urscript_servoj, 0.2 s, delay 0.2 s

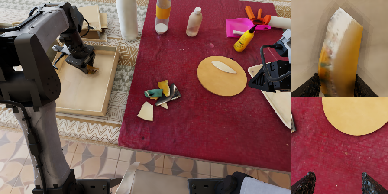R joints -27 83 79 -74 -18 -27, 279 -313 187, 32 18 -93, 6 -98 -17, 53. L joints 3 139 120 -73 0 -64, 461 257 22, -3 1 -100, 91 -40 -3, 38. Camera 61 10 552, 44 0 -90, -1 -100 0
servoj([-0.4794, 1.4481, 1.3785, -1.2859, -0.3146, -0.4799]) # right
rq_move(111) # right
servoj([0.0511, 2.4202, 2.0970, -1.2765, -0.0046, -1.1089]) # left
rq_move(151) # left

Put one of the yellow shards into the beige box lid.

rq_move(109) # right
servoj([0.0589, 2.4245, 2.0943, -1.2457, 0.0050, -1.0920]) # left
rq_move(161) # left
